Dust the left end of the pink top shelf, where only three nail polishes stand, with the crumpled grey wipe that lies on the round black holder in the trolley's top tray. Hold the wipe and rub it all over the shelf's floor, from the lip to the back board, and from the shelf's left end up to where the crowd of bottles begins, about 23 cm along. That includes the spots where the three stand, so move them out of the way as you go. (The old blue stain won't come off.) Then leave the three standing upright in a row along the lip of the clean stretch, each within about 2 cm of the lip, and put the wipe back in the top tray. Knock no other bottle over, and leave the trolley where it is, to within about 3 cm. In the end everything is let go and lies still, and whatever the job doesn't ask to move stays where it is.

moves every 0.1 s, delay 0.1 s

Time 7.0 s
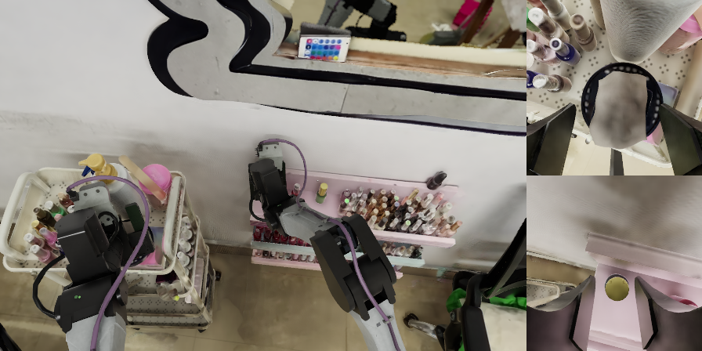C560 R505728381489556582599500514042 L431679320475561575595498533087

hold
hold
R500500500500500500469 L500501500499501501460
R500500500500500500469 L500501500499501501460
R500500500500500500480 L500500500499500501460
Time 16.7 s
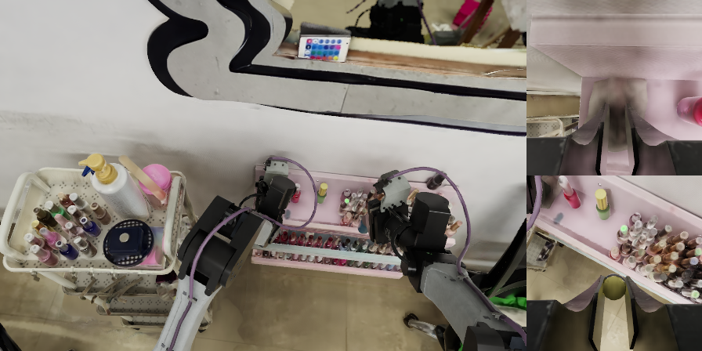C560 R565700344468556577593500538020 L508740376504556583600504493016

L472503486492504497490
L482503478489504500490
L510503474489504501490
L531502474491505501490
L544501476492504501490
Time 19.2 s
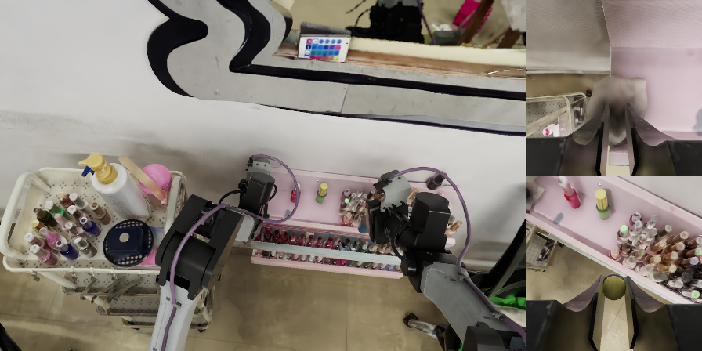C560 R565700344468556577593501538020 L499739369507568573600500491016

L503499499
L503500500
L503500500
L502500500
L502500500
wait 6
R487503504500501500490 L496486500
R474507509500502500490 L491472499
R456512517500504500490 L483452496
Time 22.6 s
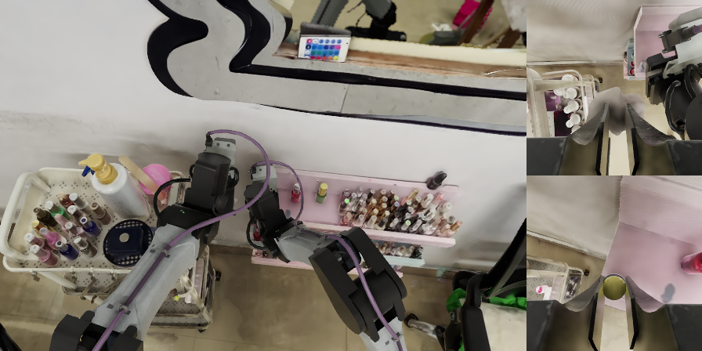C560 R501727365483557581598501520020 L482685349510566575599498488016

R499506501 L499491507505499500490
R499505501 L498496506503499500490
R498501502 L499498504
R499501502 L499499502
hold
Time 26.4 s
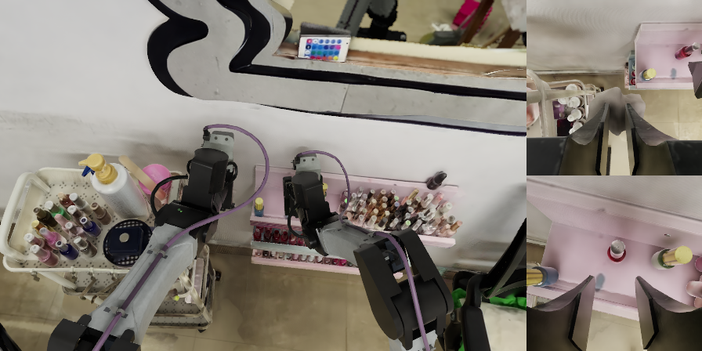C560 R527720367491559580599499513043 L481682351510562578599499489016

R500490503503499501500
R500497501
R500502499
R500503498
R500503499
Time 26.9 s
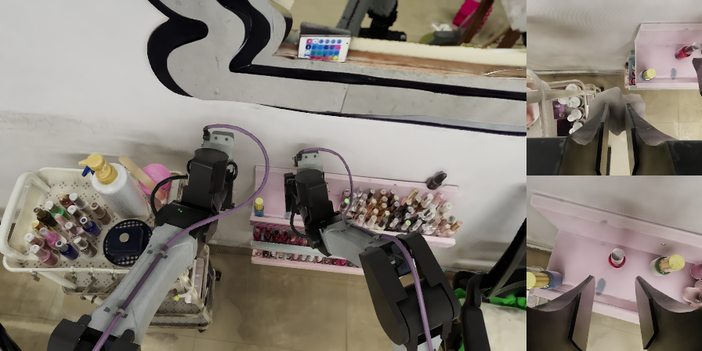C560 R527716368489556582599499514043 L481682351510562578599499489016

R500502499
R500502499
R500502499
R500502499
R500502499
R500502499
R500511509
R500521520
R499529527
R499536531
R499533524
R497526520
R497515516
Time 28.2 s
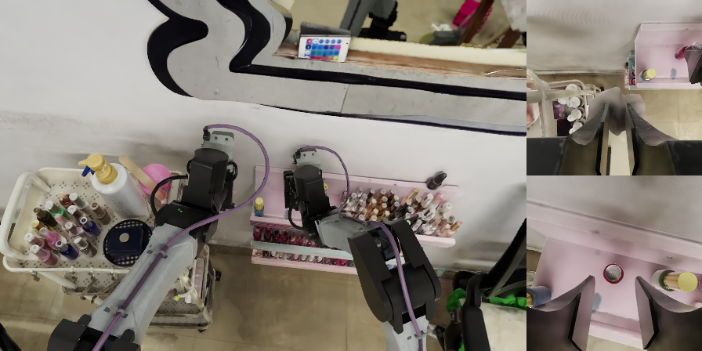C560 R528725374490557581599499513043 L481682351510562578599499489016

R497509513
R498508510
R499508508
R499509508
R500509505
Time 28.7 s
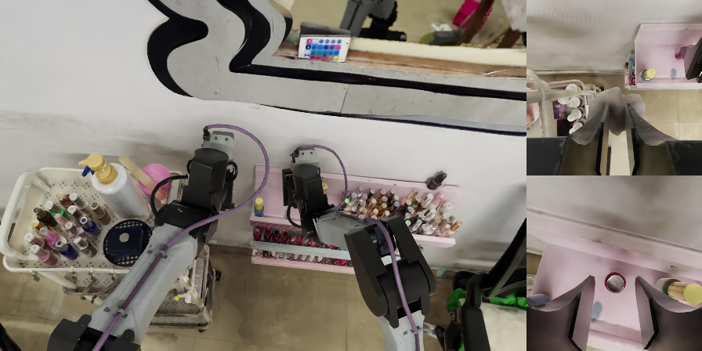C560 R527726377489556582599500514043 L481682351510562578599499489016

R500506503
R500502501
hold
hold
hold
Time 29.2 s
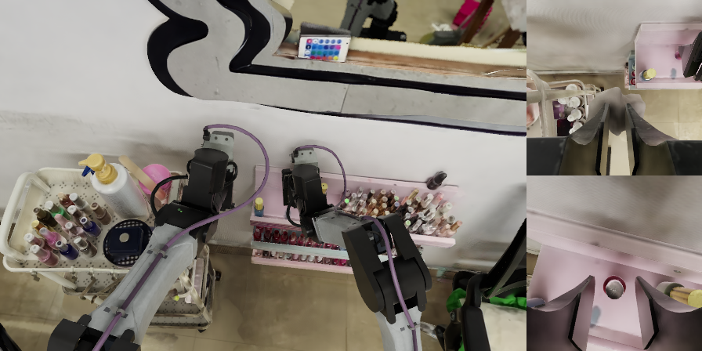C560 R527728378489556582599499514043 L481682351510562578599499489016

hold
R500500500500500500465
R500500500500500500465
R500500500500500500479
R500500500500500500493
R500500500500500500492
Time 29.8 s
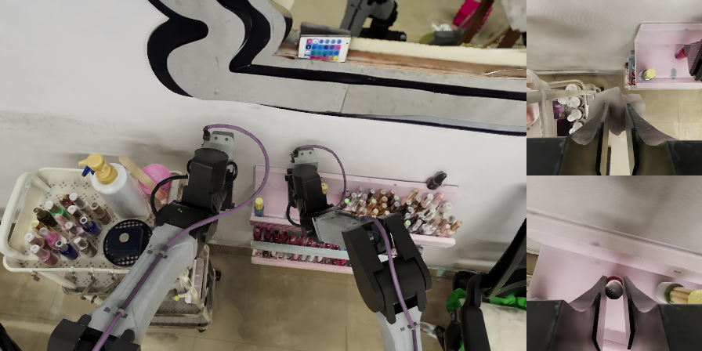C560 R527728378489556582599499514016 L481682351510562578599499489016

R500500500500500500492
R500487498
R500474495
R503458483 L512507505
R506441472500498500490 L525512510
R511434456501496500490 L542520518
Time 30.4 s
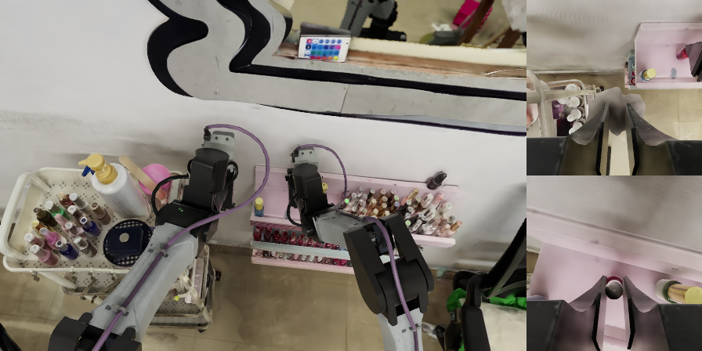C560 R527725376489557581599499514016 L482684351510563577599499488016

R515440447501495500490 L553521524503498500490
R521456440499494500490 L557518531505496499490
R527469437497493499490 L556515534507495498490
R539478443496493499490 L552518535508494497490
R547480450497493499490 L549524534508494497490
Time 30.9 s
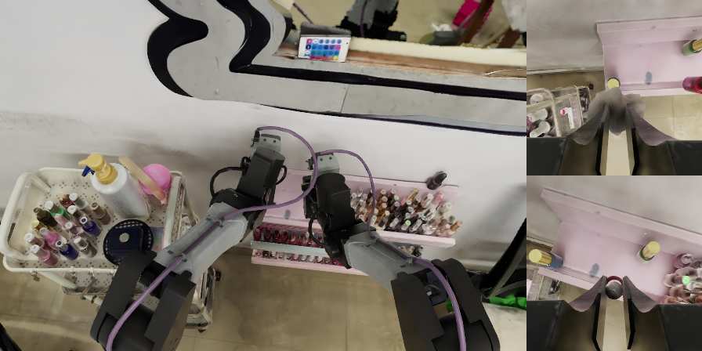C560 R535704358483554582598500520016 L505696358512567573599500484016

R554487462498493499490 L539537530507494498490
R557494468497492499490 L530546527506494498490
R556501472497491499490 L517554523506495498490
R554504473496489499490 L510557522506495498490
R548503473497488500490 L506550519507496497490
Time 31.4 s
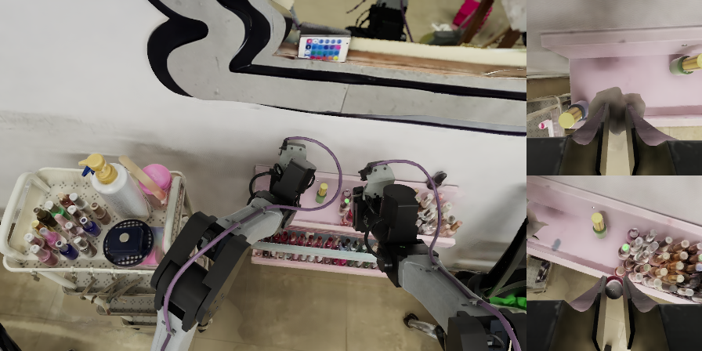C560 R561699350483555582598499521016 L518718366510567573599501486016

R543501475498488500490 L506542518508497497490
R532500476498488501490 L504531516508497496490
R523498478499488501490 L503526515508497497490
R512497483499489501490 L502520512507497497490
R506495487500491502490 L501519509506497498490
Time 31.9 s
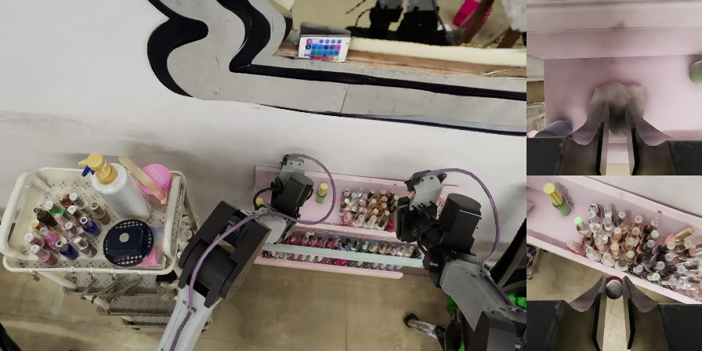C560 R584702344478556580596499527016 L520736370510564576599500487016

R499494491500493502490 L498516504503497499490
R495494494500494502490 L498506504504497499490
R492495495499495502490 L498501504504497499490
R492495495499496502490 L498501504503498500490
R493496495499498502490 L497502503503498500490
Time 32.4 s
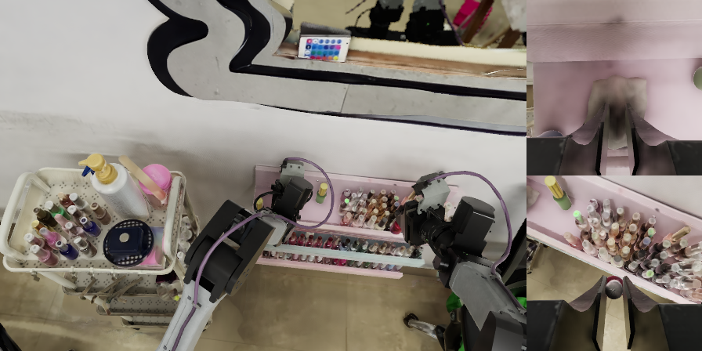C560 R585701344474555579595499531016 L521740370511564576599499487016

R494497494498498502490 L496502503503497500490
R495497495 L496502502502498500490
R496496496 L496502501
R498494499 L497503499
R499493501 L498503497
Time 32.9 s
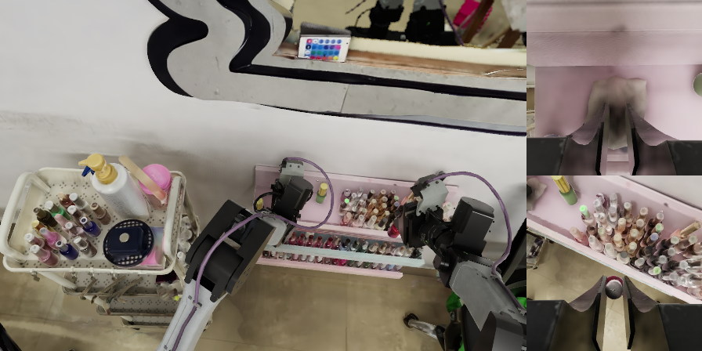C560 R584702342472557577594502533016 L520739372510562578599499488016

R500494501 L498504497
R501496501 L498504496
L498504496
L498504496
L498503497
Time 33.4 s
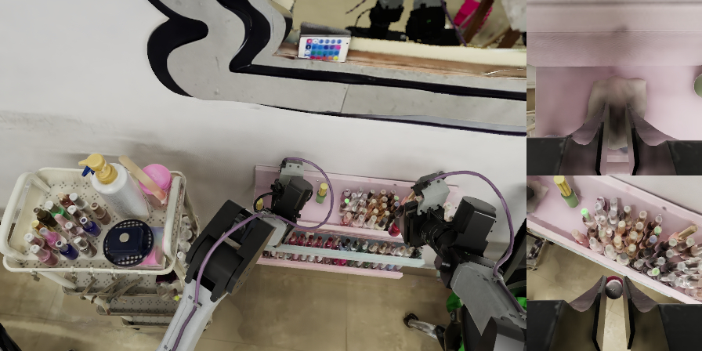C560 R583700342472556578594501533016 L520740371509561578599499489016

L499502498
hold
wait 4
L498500504502497500490
L496500508505494500490
L494500512508492500490
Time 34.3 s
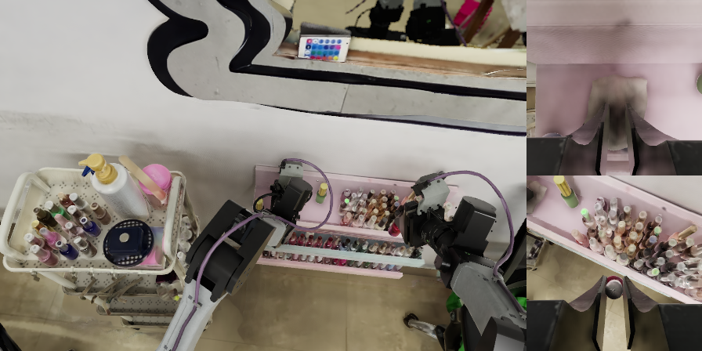C560 R584700342472556578594501533016 L520740371509561579599499490016

L492499515509490500490
L505499511507495500490
L518499506504500500490
L530499502502505500490
L538500499500509500490
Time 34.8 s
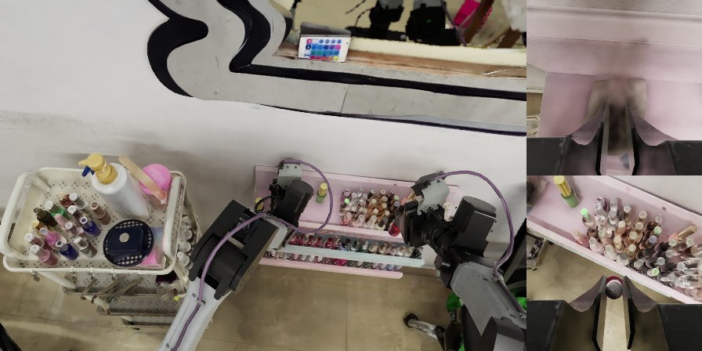C560 R584700342472556578594501533016 L521740375504554584600499496016

L530500491496508501490
L519501485492506501490
L499502489492503501490
L485501493493501501490
L474501494493500502490
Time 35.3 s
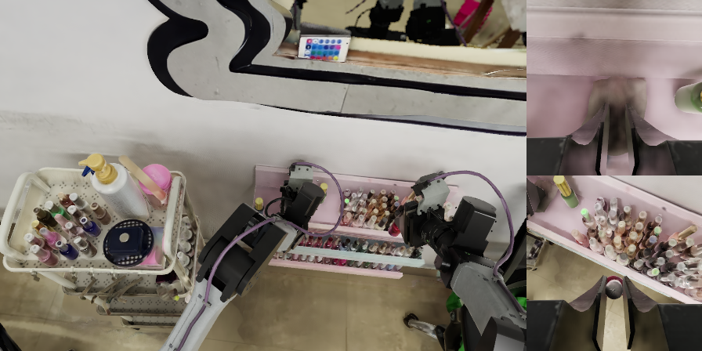C560 R584700342472556578594501533016 L526740373507554584600499493016

L466501495493498502490
L471502489490501503490
L480502483488505503490
L499502481489506503490
L515502482490506503490
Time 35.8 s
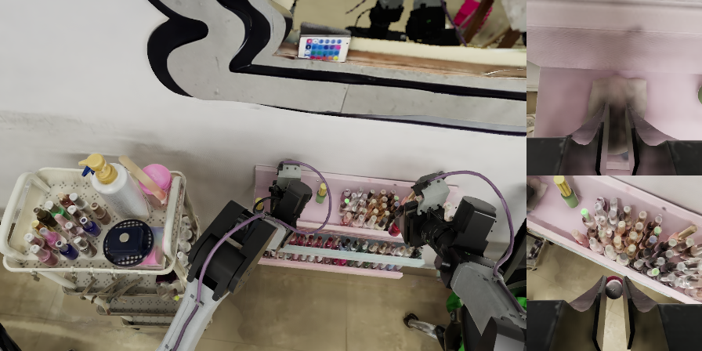C560 R584700342472556578594501533016 L519740372507557582600497494016

L526501484492505503490
L534499485492505503490
L528501479490504503490
L516502478488502503490
L492502487490500503490
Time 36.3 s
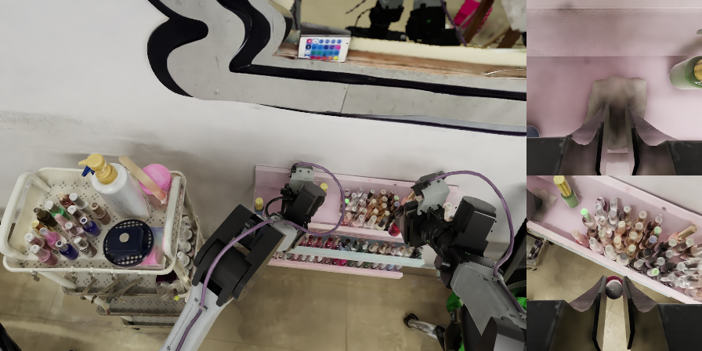C560 R584700342472556578594501533016 L528740367510562578599498489016

L478501493492500502490
L469501495493500502490
L460501496493500503490
L470497497494501503490
L483494496494502504490
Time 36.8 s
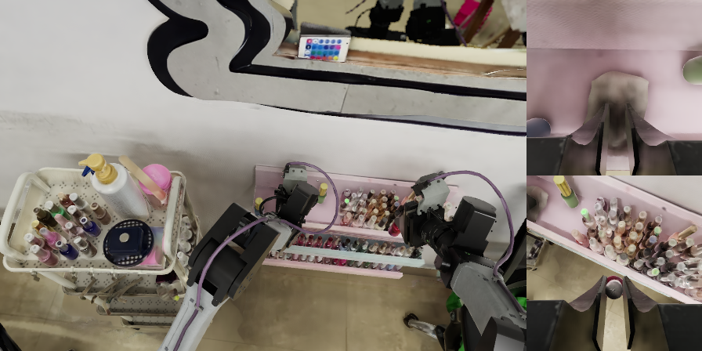C560 R584700342472556578594501533016 L521740367508564576600497492016

L493494494495503504490
L496494493495504504490
L496494494495504504490
L496494494495503503490
L496494494495503503490
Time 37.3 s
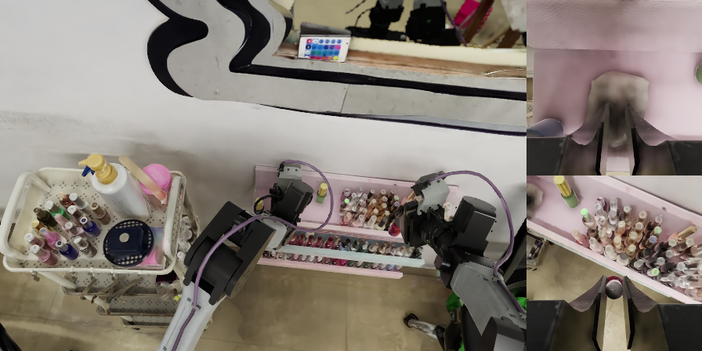C560 R584700342472556578594501533016 L520740368508565576600497492016

L496494494495503503490
L496494494496503503490
L498495496497502502490
L499497495497502502490
L500499496
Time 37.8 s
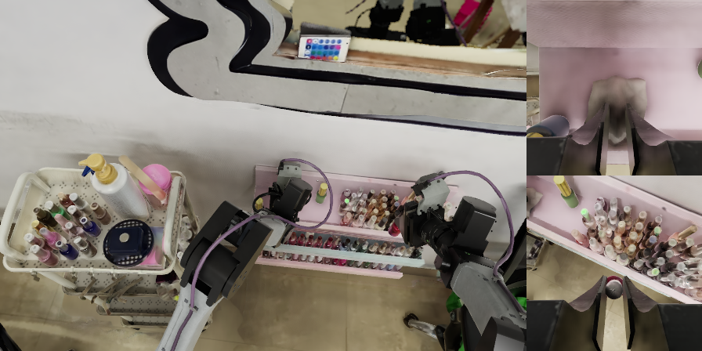C560 R584700342472556578594501533016 L519739367508567574599499490016

L500501497
hold
hold
hold
R487503505 L496488500
R475506509500502500490 L491475499
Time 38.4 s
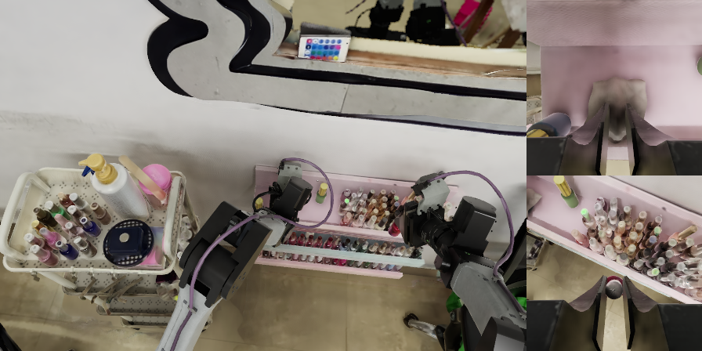C560 R583700342472556578594501533016 L519738366508568573599499489016

R457511515500504500490 L482457497
R446516519500506500490 L474444495
R444522520499509501490 L469436496505499498490
R447530518498512501490 L467433497507499497490
R451531519497514501490 L464438493507499498490
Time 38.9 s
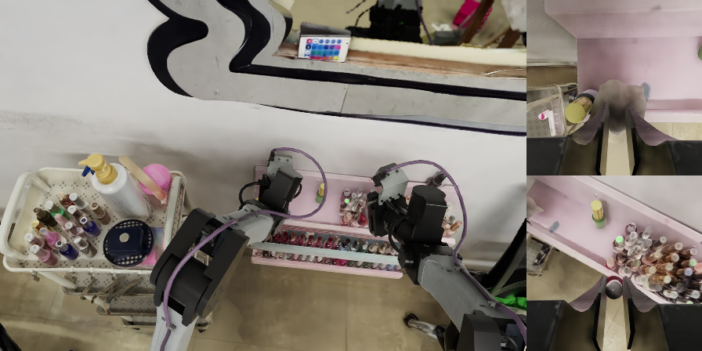C560 R562701349469555577593499538016 L510722362508571570599500489016

R451526522499515501490 L463442491507500498490
R452520526501515501490 L462445489507500498490
R451513531503515502490 L462445488507500498490
R450512532504515502490 L465447490507501498490
R449514530503515502490 L467449490507501498490
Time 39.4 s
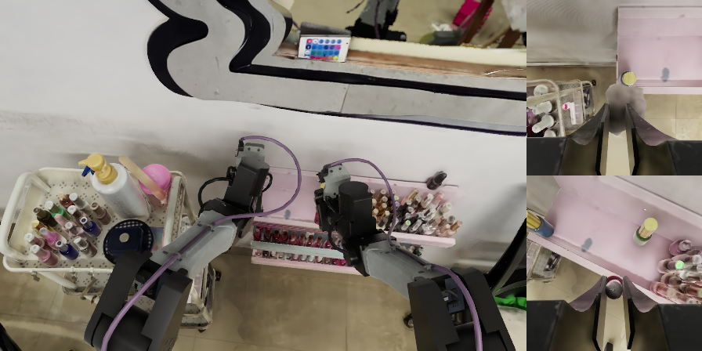C560 R534710356474558577595499532016 L492697354508567574600500490016

R450519527502515501490 L472457492506501499490
R451523525502514501490 L476465493505501499490
R464531520501513501490 L483474496505501499490
R476539514499512500490 L488480499504501499490
R493541506499511500490 L494486503505501499490
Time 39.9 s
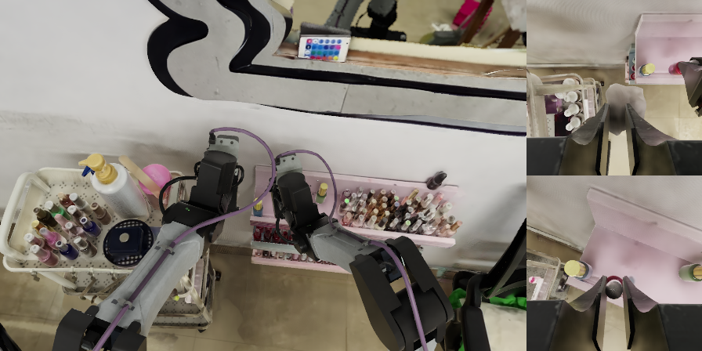C560 R512717364478557580596499527016 L482685349508565575599500490016

R500536503500509500490 L498490506505501498490
R503528500502508501490 L501491509506500498490
R501524499503506501490 L501490510506499498490
R501520498502505501490 L501490511507499498490
R502519496501505500490 L501489511507499498490
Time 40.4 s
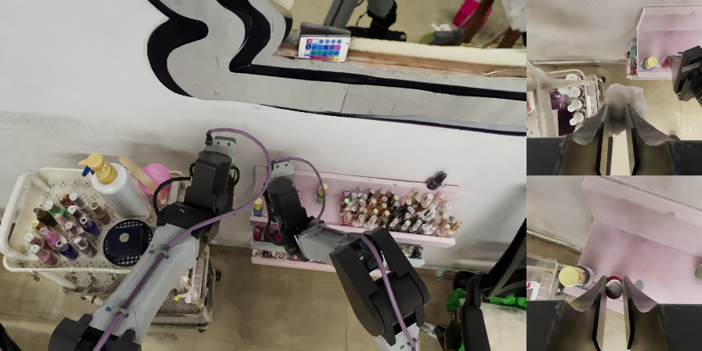C560 R511724366481556580597499523016 L481685348508567574599500489016

R504519495500505500490 L501489511507499498490
R505519494499505500490 L501489511507499498490
R505520494499505500490 L502489511507499498490
R505520493498505499490 L502491509506500498490
R506519492498504499490 L502494506504500498490
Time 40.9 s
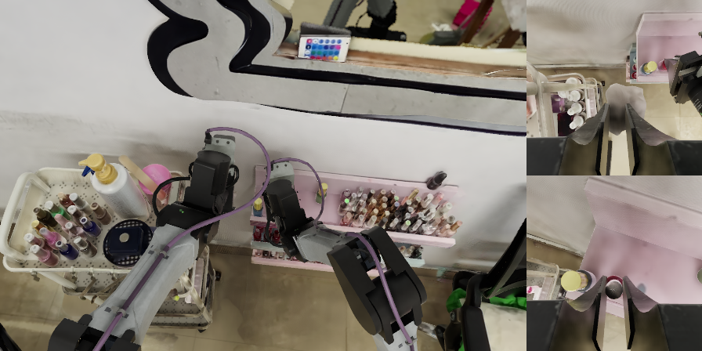C560 R511724366482555582598500522016 L481684349509564576599500489016

R505513494498503499490 L501497503
R503505498 L501499502
L500500500
hold
hold
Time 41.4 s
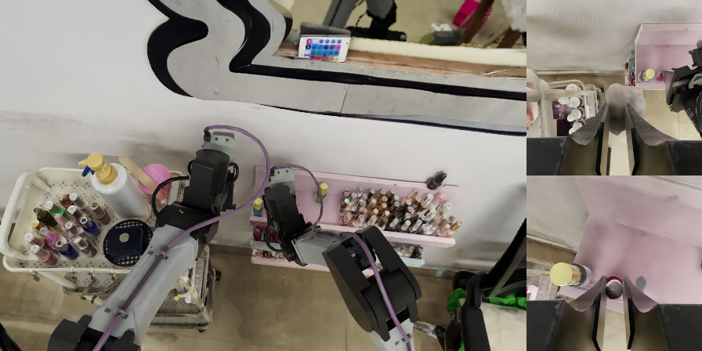C560 R512728365485556581598500518016 L481682351509561578599499489016

hold
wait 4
R500501499500499500517
R500501499500499500517
R500501499500499500515
hold
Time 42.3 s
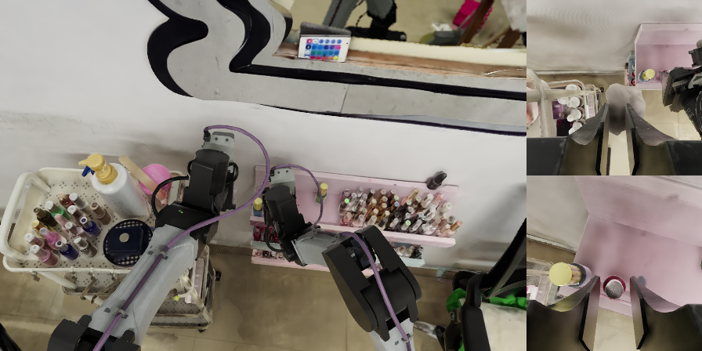C560 R512728364485556581598500518032 L481682351509561578599499489016

hold
hold
hold
R500492499
R500485498
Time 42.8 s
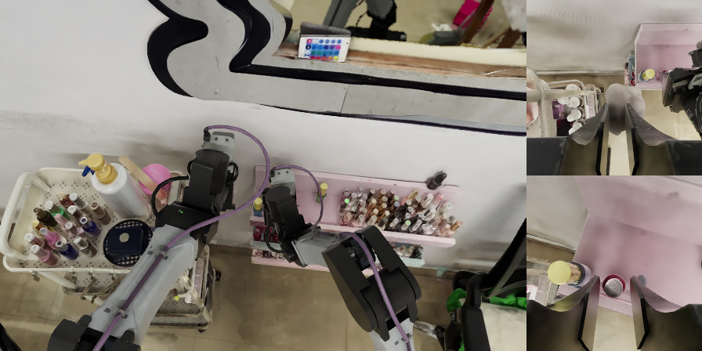C560 R513729364485556581598500518032 L481682351509561578599499489016

R500472496
R500458494
R512448497501503500500
R524442501502505501500
R543455506501510501508
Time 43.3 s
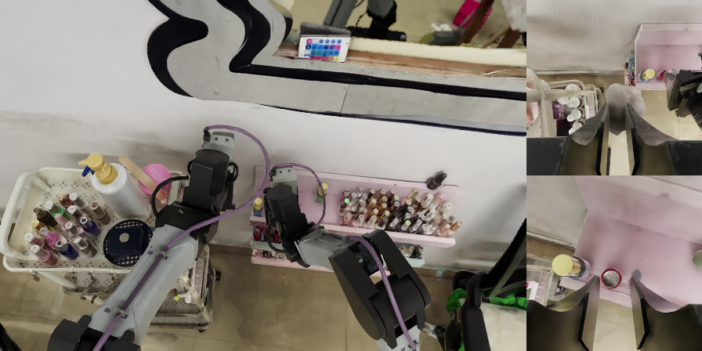C560 R514723363485557581598499518032 L481682351509561578599499489016

R561472507499514500508
R568487508498515499507
R564492506498513499500
R549491505500508500500
R539488506501505500500
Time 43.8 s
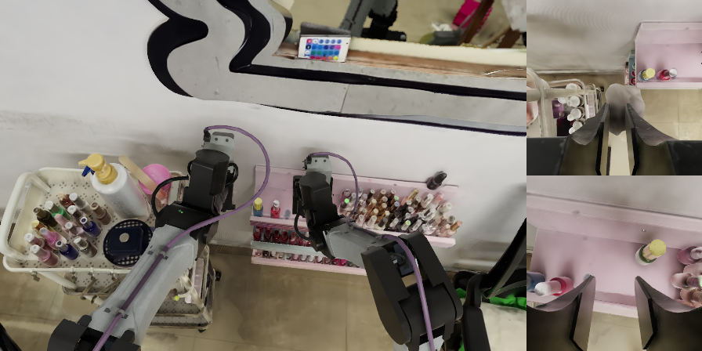C560 R535719366499558582600499502041 L481682351509562578599499489016

R526486506503501501500
R518484508504499501500
R508483506504498501500
R502481506504498501500
R499481505504498501500
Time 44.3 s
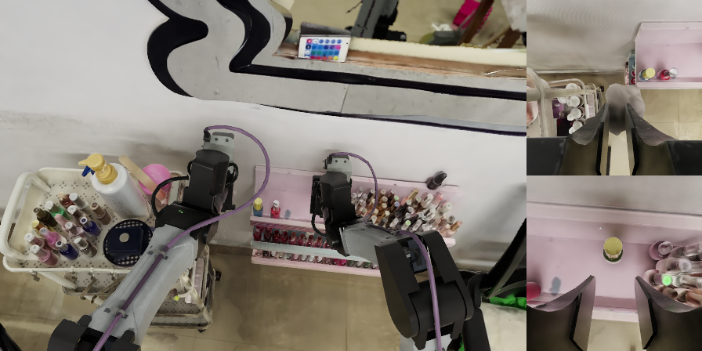C560 R546721367503559581600499497041 L481682351509562578599499489016

R499481505504498501500
R499481505504498500500
R500481505504498500500
R500482505504499500500
R500483505504499501500
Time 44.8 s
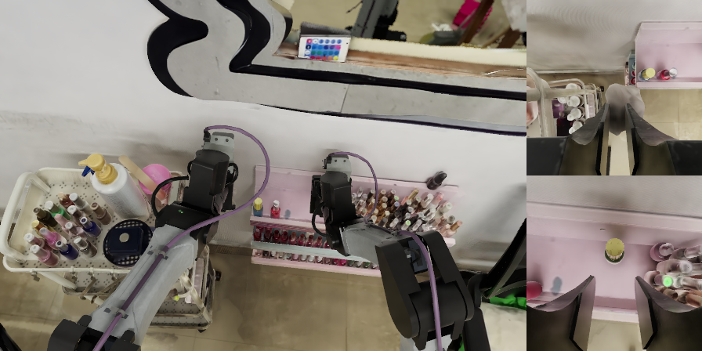C560 R545719367502558581600499499041 L481682351509562578599499489016

R501488503
R501495502
hold
R500503499
R499503499
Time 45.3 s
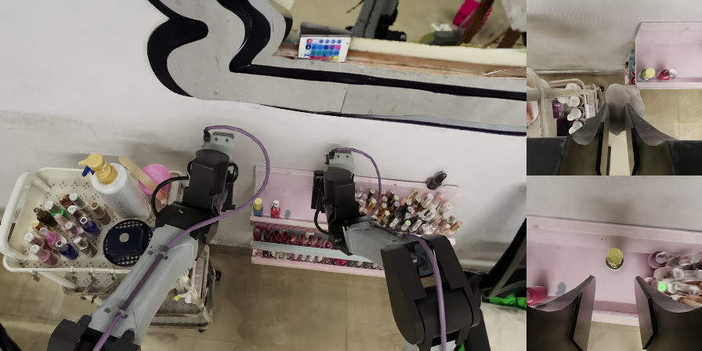C560 R545716368501556583600500499041 L481682351509562578599499489016

R499503499
R500502499
R500503499
R500502499
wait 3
R500511509
R500521519
R500530526
R501536529
R501530524
R500522521
R499512516
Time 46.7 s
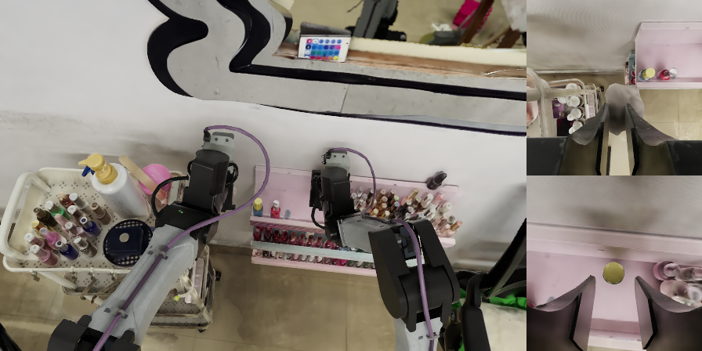C560 R546726375501557582600500499041 L481682351509562578599499489016

R498508512
R499506509
R500507508
R500507507
R500508507
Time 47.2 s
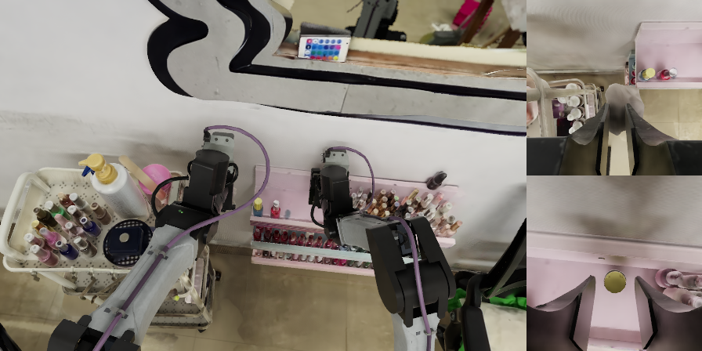C560 R545726377501556583600500499041 L481682351509562578599499489016

R500507505
R501506502
R501502501
hold
hold
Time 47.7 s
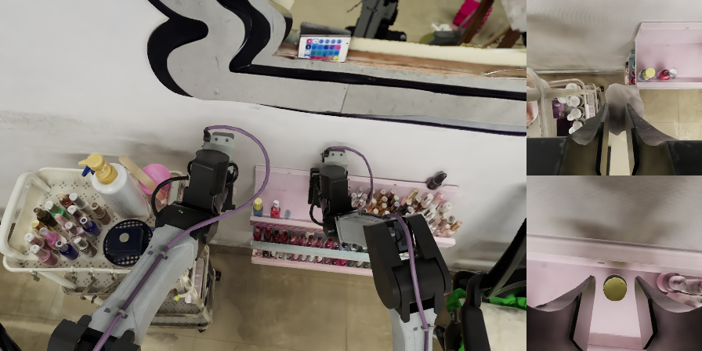C560 R546728378501556583600500499041 L481682351509562578599499489016

hold
hold
hold
R499501500499500500468
R499501499499500500468
R499501499499500500480
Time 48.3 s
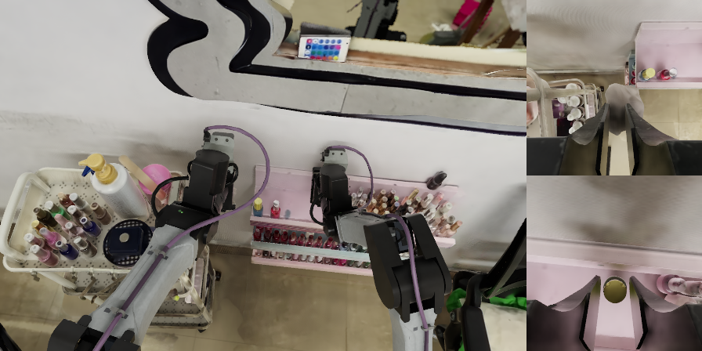C560 R545728378501556583600500499025 L481682351509562578599499489016

R500502498499500500491
R500502498499500500491
R500502498499500500491
R500488495 L513504504
R500474492 L525509508
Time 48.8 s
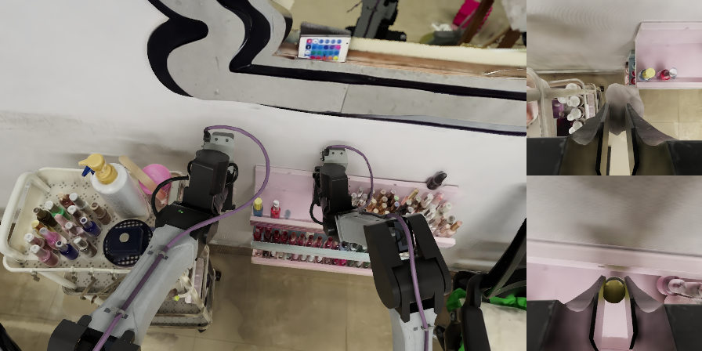C560 R545728378501556583600500499019 L481682351509562578599499489016

R503457479499497500490 L544516514
R507440466500494500490 L558523521
R511434452502490500490 L563525526502497500490
R515438446503487500490 L562522528503495500490
R521453440502485500490 L560519530504494500490
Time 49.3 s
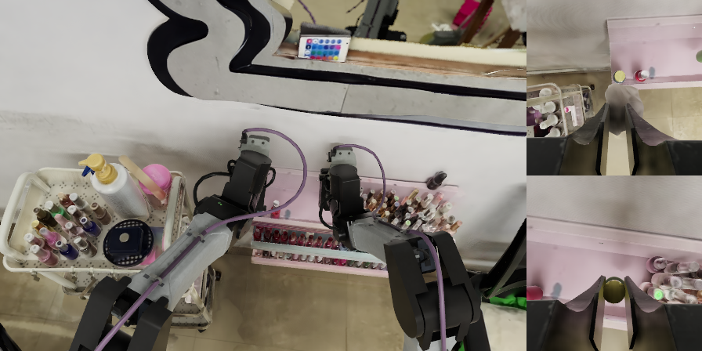C560 R548714368496557582600500505019 L500690353513565575599499484016

R525465438500483499490 L560519530505494499490
R535473444499483499490 L557528528505494499490
R542476452500483500490 L553538526504495500490
R547484464500484500490 L541552523503495500490
R547493470500484500490 L531561522503495500490
